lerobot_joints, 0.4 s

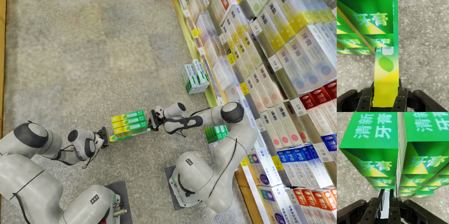R joints 118 -86 -146 -121 -58 167 -81, 399 -113 77, -2 63 -78, 100 3 0, 13. L joints 34 73 -14 -126 26 189 93, 378 194 26, -2 -36 -93, -100 0 2, 38. Camera 101 -24 1317, 28 -21 -94, -26 -96 13
{"right_j1.pos": 118.0, "right_j2.pos": -86.1, "right_j3.pos": -146.3, "right_j4.pos": -121.2, "right_j5.pos": -57.8, "right_j6.pos": 166.8, "right_j7.pos": -80.9, "right_grip.pos": 14, "left_j1.pos": 34.2, "left_j2.pos": 72.5, "left_j3.pos": -14.5, "left_j4.pos": -126.4, "left_j5.pos": 25.9, "left_j6.pos": 188.6, "left_j7.pos": 92.6, "left_grip.pos": 43}

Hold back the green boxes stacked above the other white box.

{"right_j1.pos": 118.0, "right_j2.pos": -86.1, "right_j3.pos": -146.3, "right_j4.pos": -121.2, "right_j5.pos": -57.8, "right_j6.pos": 166.9, "right_j7.pos": -80.9, "right_grip.pos": 14, "left_j1.pos": 35.2, "left_j2.pos": 74.0, "left_j3.pos": -17.4, "left_j4.pos": -126.2, "left_j5.pos": 24.9, "left_j6.pos": 190.1, "left_j7.pos": 90.6, "left_grip.pos": 0}
